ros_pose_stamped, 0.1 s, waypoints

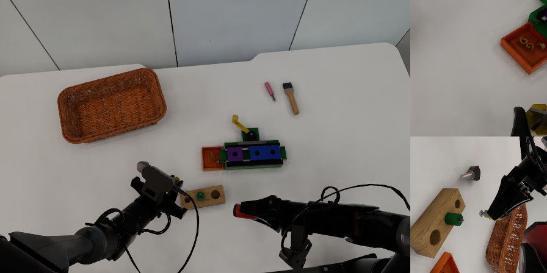R 163 -69 204, 33 84 -44, 23 39 89, 26. L 271 82 97, 56 -53 -64, -66 -75 5, 20. Camera 76 34 846, 38 -6 -92, -14 -99 0
right_pose: {position: {x: 0.1630, y: -0.0692, z: 0.2039}, orientation: {x: 0.187, y: 0.828, z: 0.522, w: 0.080}}
right_gripper: {position: 0.0257}
left_pose: {position: {x: 0.2712, y: 0.0818, z: 0.0971}, orientation: {x: 0.850, y: -0.310, z: 0.390, w: 0.170}}
left_gripper: {position: 0.0196}

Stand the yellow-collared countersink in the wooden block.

right_pose: {position: {x: 0.1630, y: -0.0693, z: 0.2039}, orientation: {x: 0.187, y: 0.829, z: 0.521, w: 0.078}}
right_gripper: {position: 0.0000}
left_pose: {position: {x: 0.2363, y: 0.0621, z: 0.0831}, orientation: {x: 0.804, y: -0.414, z: 0.379, w: 0.195}}
left_gripper: {position: 0.0000}
